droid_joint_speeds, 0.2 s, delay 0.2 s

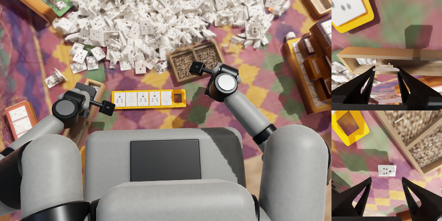R joints 7 38 -30 -119 -63 61 -82, 351 -195 62, -2 -1 -100, 90 -43 -1, 74. L joints 13 65 -27 -124 -61 20 -68, 306 279 42, 6 18 -98, -95 32 0, 53. Camera 86 21 939, 21 -4 -98, -3 -100 3

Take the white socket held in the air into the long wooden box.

[0.00, 0.00, 0.00, 0.00, 0.00, 0.00, 0.00, 0.17, -0.02, -0.02, 0.01, 0.03, 0.03, -0.02, -0.03, 0.24]
